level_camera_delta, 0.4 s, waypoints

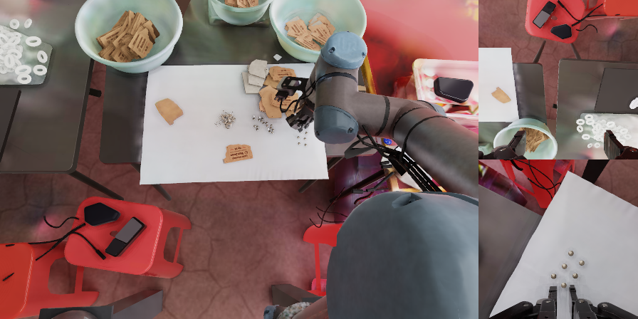R 207 724 353, -1 100 0, -87 0 -48, 16. L -423 350 182, -4 89 45, -100 -1 -6, 87. Camera 768, 4 95 32, 100 -4 0

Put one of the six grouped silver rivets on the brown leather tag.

R498521499500500500499
